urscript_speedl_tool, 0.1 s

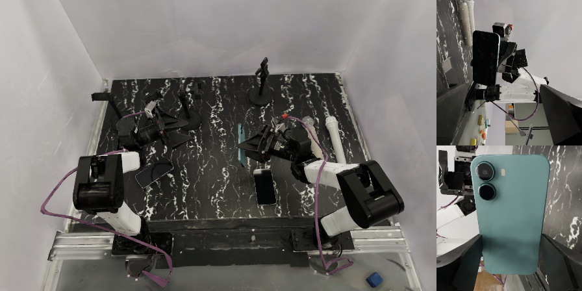R 74 805 462, -87 19 46, 28 95 12, 71. L -129 750 504, 91 -1 42, 0 -100 -3, 90. Camera 962, -2 86 51, 100 2 0

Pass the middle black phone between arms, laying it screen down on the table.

speedl(in_tool([-0.072, 0.073, 0.019, -0.65, -0.09, -0.31]), a=5) # right
rq_move(171) # right
speedl(in_tool([-0.004, -0.001, 0.005, 0.01, -0.02, 0.03]), a=5) # left
rq_move(0) # left
